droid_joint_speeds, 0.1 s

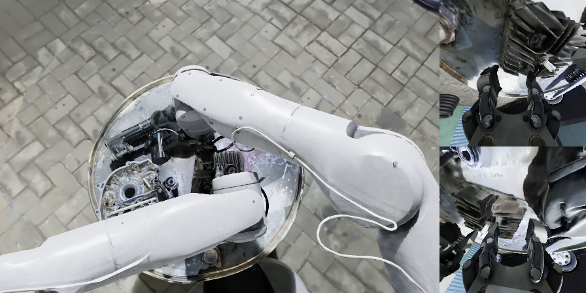R joints 25 -93 -48 -53 34 -41 67, 483 -34 61, -13 2 -99, 98 -14 -13, 56. L joints 164 85 -165 -97 -174 7 72, 344 -55 59, 14 -2 -99, 98 -14 14, 53. Camera 277 -7 765, 28 -9 -96, -32 -95 -1

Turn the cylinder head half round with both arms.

[-0.06, 0.00, -0.03, 0.01, -0.06, 0.01, -0.07, 0.53, -0.16, 0.09, 0.26, 0.04, -0.16, -0.04, -0.29, 0.56]
